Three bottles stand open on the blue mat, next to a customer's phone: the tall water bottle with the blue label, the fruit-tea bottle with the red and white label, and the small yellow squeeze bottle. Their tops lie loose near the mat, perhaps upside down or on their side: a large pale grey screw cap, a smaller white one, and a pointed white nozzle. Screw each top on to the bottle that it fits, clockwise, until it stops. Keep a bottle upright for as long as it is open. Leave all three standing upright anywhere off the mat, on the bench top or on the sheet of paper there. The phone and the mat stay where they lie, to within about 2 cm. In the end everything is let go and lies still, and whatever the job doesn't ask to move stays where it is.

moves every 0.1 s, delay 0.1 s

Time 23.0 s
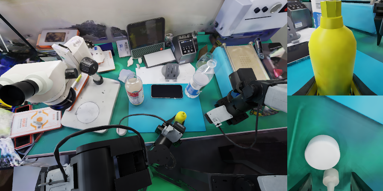C565 R574650293499600501457499590044 L528640287560509579579501439035

hold
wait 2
R500500500500500500495
R500500500500500500495
R500500500500500500491
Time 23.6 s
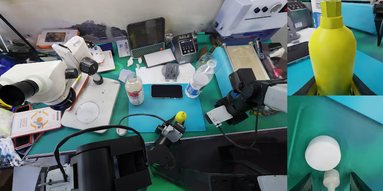C565 R574650293499600501457499590043 L528640287560509579579501439035

R500500500500500500491
R500500500500500500491
R500500500500500500491
R500500500500500500491
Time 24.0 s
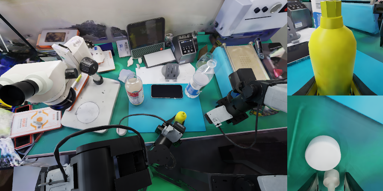C565 R574650293499600501457499590029 L528640287560509579579501439035

R500500500500500500491
R500500500500500500491
R500500500500500500491
R500500500500500500492
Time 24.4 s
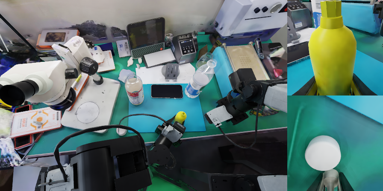C565 R574650293499600501457499590017 L528640287560509579579501439035

R500500500500500500492
R500500500500500500495
R500500500500500500495
R500485501500500500506
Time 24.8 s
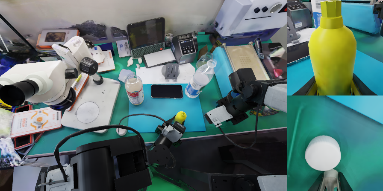C565 R574650293499600501457499590016 L528640287560509579579501439035

R500469501
R496449502
R492432505
R475433503501499500500
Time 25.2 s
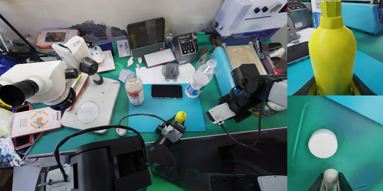C565 R574643294499600501457499590016 L528640287560509579579501439035

R459442498498498500500
R452458487496497500500
R457467481496499500500
R464474478497500500500
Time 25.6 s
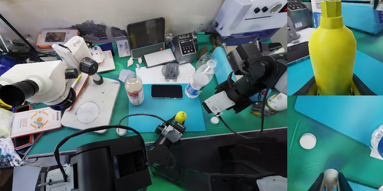C565 R561626297499600504451496587016 L528640287560509579579501439035

R464475481498500500500
R461473486500499500500
R459472489501498501500
R460476490500498500500
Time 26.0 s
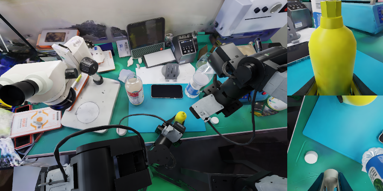C565 R548621292499600502446498584016 L528640287560509579579501439035

R464481490498498499500
R469486491497499499500
R475487492498499499500
R482489493
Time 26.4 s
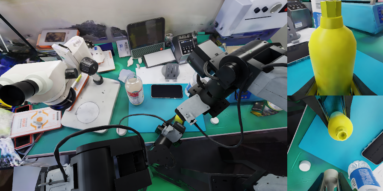C565 R536616290499600501442498581016 L528640287560509579579501439035

R485491494499500500500
R486494494
R486496495499500500500
R486496495
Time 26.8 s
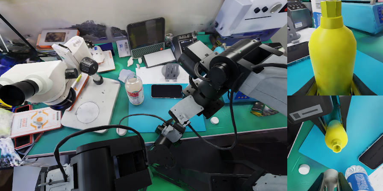C565 R533615289499600500441499580016 L528640287560509579579501439035

R487495496500499500500
R488495497
R488495497
R490495497
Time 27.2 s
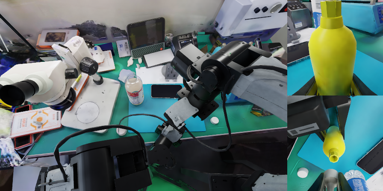C565 R529616288500600499439501579016 L528640287560509579579501439035

R492494498
R494494499
R495493500
R495493500
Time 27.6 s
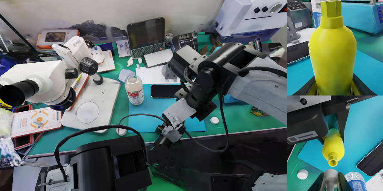C565 R528617288500600499439501579016 L528640287560509579579501439035

R495493500
R495494499
R496494499
R497495499
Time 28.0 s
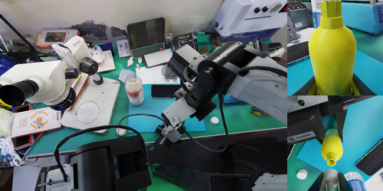C565 R527616288500600500439500579016 L528640287560509579579501439035

R498496499
R498496499
R498496499
R498496499
R498496499
R499498499
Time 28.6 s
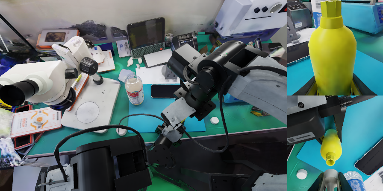C565 R527615288500600500440500580016 L528640287560509579579501439035

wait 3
R502504499
R504509499500499500500
R504511500
R504512500
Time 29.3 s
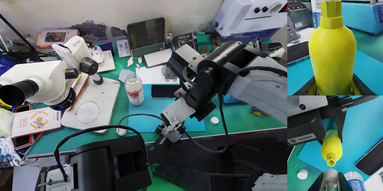C565 R527616287500600499440501580016 L528640287560509579579501439035

R502510502
R501510503
R501510503
R500510503
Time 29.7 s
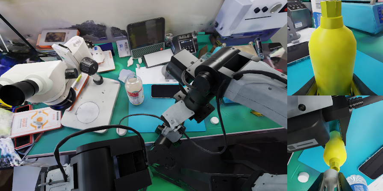C565 R528619287501600498440502580016 L528640287560509579579501439035

R501510502
R501510502
R501511502
R502512500
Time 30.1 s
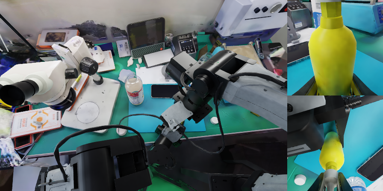C565 R527621288500600500440500580016 L528640287560509579579501439035

R502511500
R502512500
R503512500
R502511500
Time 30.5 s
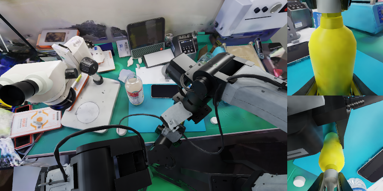C565 R527622288500600500440500580016 L528640287560509579579502439035

R502511500
R502511500
R502511500
R502511500
R502511500
R503511500
R502511500499523500490
R502511500499546500490
R502511499499566500490
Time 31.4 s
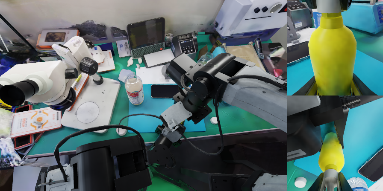C565 R527622288500600501447499585016 L528640287560509579579502439035

R502511499499576500490
R502511500499582500490
R503511499499584500490
R503511499499586500490
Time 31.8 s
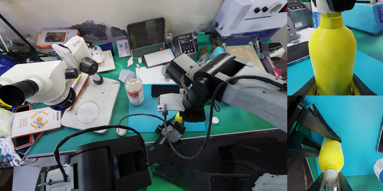C565 R527623288500600501513499599016 L528640287560509579579502439035

R502510500499586500490
R502509500500586500490
R502508500500586500490
R502508500500587500490
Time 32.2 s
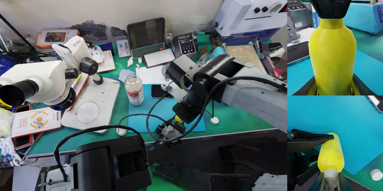C565 R528623287501600501581499559016 L528640287560509579579502439035

R502508500500587500490
R502508500500587500490
R503508500499587500490
R503508500499587500490
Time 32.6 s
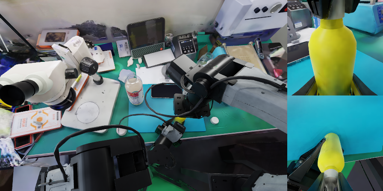C565 R528623287501600500598499482016 L528640287561509579579501439035

R500500500500500500490
R500500500500500500490
R500500501500494500490
hold
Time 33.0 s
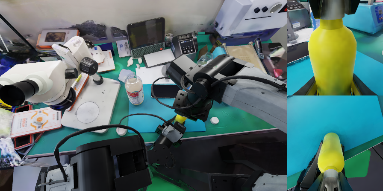C565 R528623287501600499590499456016 L529640287562509578578501438035

hold
R500500501500507500490
R500500501500513500490
R500500501500518500490
R500500501500520500490
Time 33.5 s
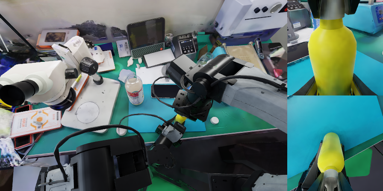C565 R528623287501600499588499453016 L529640287561509578579501438035

R500500501500523500490
R500500500500500500490
R500500500500500500490
hold
